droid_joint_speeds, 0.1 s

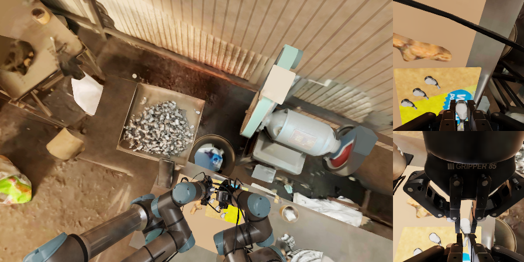R joints -48 -72 -143 -40 110 -240, 290 19 122, -4 41 -91, 97 23 6, 11. L joints 50 -121 153 -143 -101 34, 285 49 113, 15 -38 -91, 97 25 5, 19. Camera 301 143 1234, 20 7 -98, 38 -92 1

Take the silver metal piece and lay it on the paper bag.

[0.00, 0.00, 0.00, 0.00, 0.00, 0.00, 1.00, 0.22, -0.20, -0.06, 0.31, -0.08, 0.21, 0.61]
